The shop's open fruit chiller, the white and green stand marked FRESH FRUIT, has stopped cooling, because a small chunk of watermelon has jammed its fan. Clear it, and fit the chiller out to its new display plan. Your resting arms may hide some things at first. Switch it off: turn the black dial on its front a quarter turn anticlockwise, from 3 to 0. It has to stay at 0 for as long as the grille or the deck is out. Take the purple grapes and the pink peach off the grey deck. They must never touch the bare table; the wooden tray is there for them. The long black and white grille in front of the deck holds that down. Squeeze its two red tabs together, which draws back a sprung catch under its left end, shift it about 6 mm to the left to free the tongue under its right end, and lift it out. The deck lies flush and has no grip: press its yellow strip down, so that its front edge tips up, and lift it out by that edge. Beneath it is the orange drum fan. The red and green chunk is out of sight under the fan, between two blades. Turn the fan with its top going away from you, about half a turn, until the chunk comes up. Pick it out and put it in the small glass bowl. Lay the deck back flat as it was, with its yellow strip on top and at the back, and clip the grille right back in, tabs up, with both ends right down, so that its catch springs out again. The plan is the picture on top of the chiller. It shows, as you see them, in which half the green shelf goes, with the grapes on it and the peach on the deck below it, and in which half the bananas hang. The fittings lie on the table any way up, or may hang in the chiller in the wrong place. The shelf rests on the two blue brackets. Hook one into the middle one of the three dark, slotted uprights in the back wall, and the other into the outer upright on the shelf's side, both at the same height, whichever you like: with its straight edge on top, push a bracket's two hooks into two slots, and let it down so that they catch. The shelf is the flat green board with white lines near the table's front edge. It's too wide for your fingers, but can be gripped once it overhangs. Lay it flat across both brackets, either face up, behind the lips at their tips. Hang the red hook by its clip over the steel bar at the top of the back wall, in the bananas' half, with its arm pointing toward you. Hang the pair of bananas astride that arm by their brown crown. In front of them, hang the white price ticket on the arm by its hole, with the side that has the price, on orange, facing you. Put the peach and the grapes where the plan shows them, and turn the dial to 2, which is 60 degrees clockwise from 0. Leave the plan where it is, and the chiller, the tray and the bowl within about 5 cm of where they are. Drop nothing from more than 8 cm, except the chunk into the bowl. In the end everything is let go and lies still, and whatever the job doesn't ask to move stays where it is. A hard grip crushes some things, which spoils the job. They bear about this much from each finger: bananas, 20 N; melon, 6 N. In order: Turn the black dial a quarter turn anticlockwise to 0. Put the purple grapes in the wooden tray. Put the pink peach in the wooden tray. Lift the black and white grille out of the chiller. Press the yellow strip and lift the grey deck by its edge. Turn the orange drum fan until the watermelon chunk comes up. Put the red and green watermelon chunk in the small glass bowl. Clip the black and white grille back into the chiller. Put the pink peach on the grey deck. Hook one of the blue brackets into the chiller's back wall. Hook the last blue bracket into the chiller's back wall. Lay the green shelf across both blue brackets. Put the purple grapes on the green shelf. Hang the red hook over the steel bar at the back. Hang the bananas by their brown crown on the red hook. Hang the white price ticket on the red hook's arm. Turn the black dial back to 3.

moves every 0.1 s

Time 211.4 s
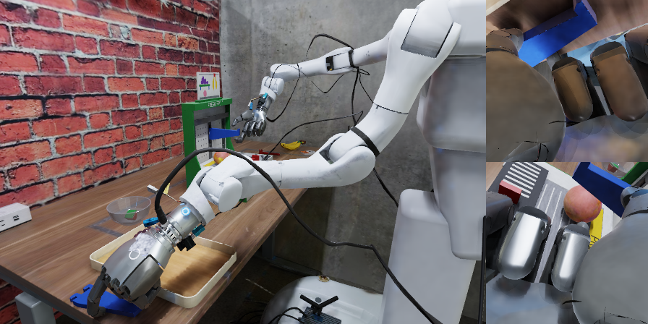C517 R494555534440508420481402504045e607488577 L439605362463592511472500404029e563550417

L500501501500500500474
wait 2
L500489501
L500478500
L498469499
L498468498
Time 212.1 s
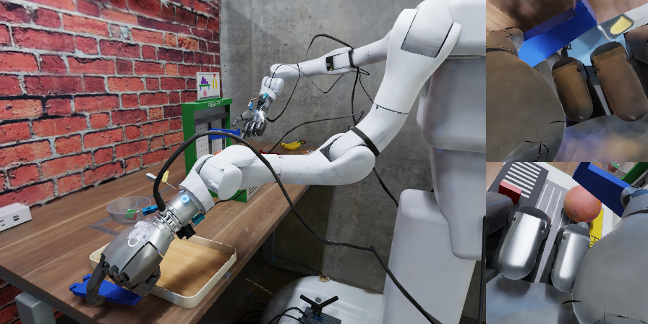C517 R494555534440508420481402504045e607488577 L439598363464592511472501404029e563550417

L498479498
L499490498
L500498498
L500498498
L500498498
L500498498
L500498498
hold
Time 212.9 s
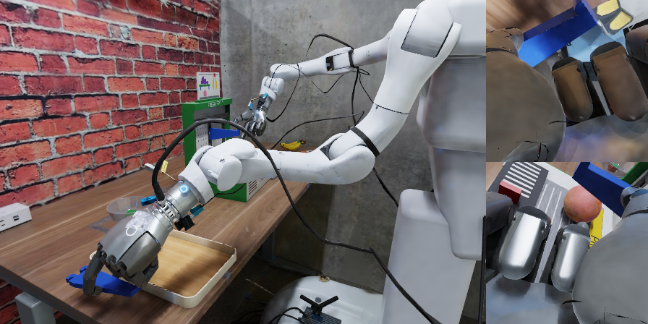C517 R494555534440508420481402504045e607488577 L439594363463592511472500404029e563550417

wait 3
R500492498506500504500 L506494513506499498490
R500485496511500508500 L511488526513498496490
R501482492509499508500 L507486527512498497490
R501481492510498508500 L505484527512498497490
R501481493512499510500 L509485531515498495490
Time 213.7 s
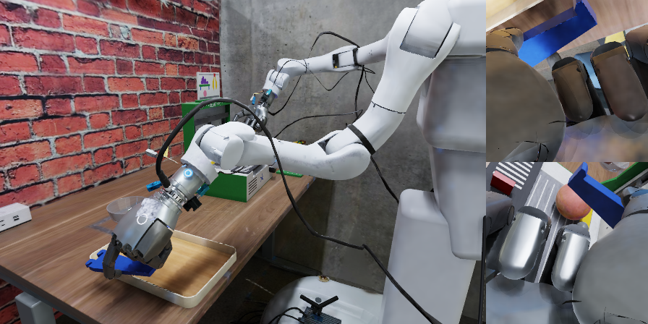C517 R494551533439514422490401490045e614486580 L444591371469592525476518405029e562549420

R500481493510499508500 L505486526512499497490
R500483492510498508500 L505486526513499498490e493497501
R498482493512497510500 L509488531516498496490e492496500
R498485493509498508500 L505488523511499497490
R497487491510497508500 L504487523511499497490
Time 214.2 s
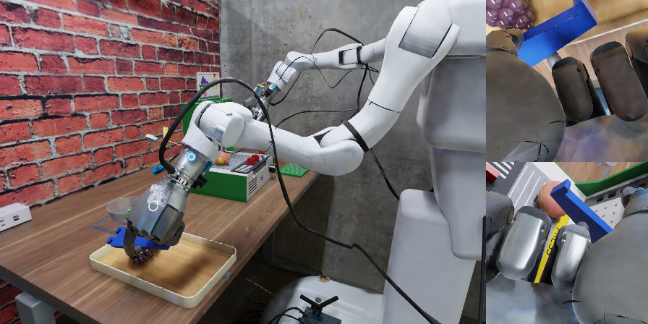C517 R493543530438520424506405469045e620484583 L450585386476585547481543412029e558547422

R496487491512497510500 L509488529515499496490
R497488491509497508500 L506490524512499498490
R496491489509497508500 L506491524512499497490
R494493488512497510500 L509491530515499496490
R496495487509497507500 L506491525512499497490
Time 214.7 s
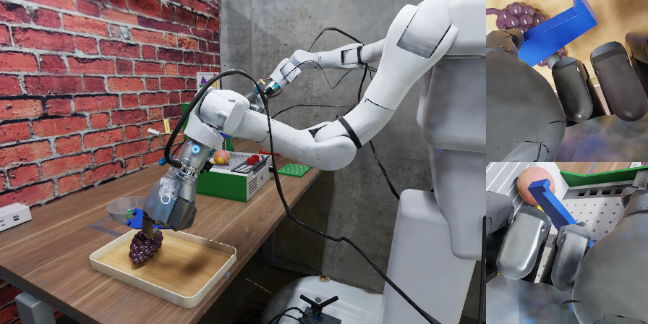C517 R491538526438525426522415453045e620484583 L454581399481574565486563424029e554543425

R497498483508497507500 L507491525512499497490
R494499482511498510500 L509491530516499496490e485478540
R497500482509498507500 L507492525513499497490e484473547
R498502481508498507500 L505490534516499498490
R494500483511499510500e493514495 L508489536517499497490
